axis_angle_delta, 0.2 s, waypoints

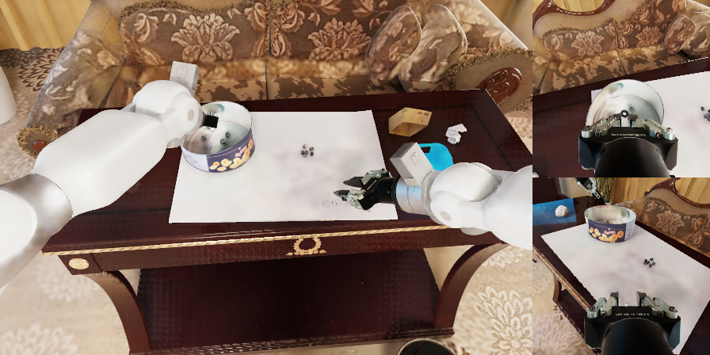R 640 -134 82, 61 44 -66, 68 -72 14, 32. L 823 155 122, 69 -14 -71, -26 -96 -6, 13. Camera 86 58 765, 66 -3 -75, -5 -100 0

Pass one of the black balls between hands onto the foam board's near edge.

right position: 0.1 1.8 0.8; rotation: 0.21 -0.55 0.81 9.3; gripper: 3.2
left position: -3.0 -1.1 0.3; rotation: -0.88 0.30 -0.36 6.9; gripper: 0.0
